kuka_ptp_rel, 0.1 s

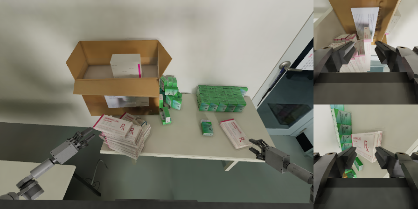R joints 79 -88 -41 -65 83 48 -4, 536 -582 87, 79 21 -57, -55 -15 -82, 45. L joints 93 88 -95 -46 32 -57 -120, 554 378 181, 77 -64 -3, 2 -2 100, 47. Torso joints 42. Base. Camera 105 -1 932, 67 0 -75, 1 -100 0

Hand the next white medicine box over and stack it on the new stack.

R: GRIP(46.5)
L: PTP_REL {A1 -0.14, A2 -0.09, A3 0.03, A4 0.09, A5 0.00, A6 -0.14, A7 -0.03}
L: GRIP(49.8)
SET_base({forward 0.0, left 0.0, turn_left -0.06})
